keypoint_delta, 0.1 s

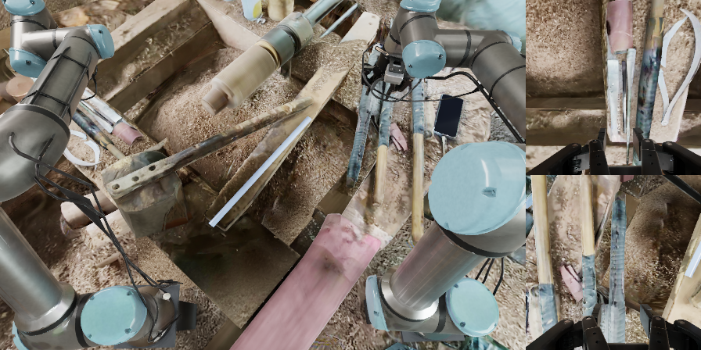R 332 768 621, 0 100 0, -96 0 27, 54. L -621 769 716, -22 96 19, -64 1 -77, 39. Camera 968, -2 91 42, 100 2 0

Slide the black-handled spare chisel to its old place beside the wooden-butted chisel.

R500497499504500499496500501 L500500500503500503497500496
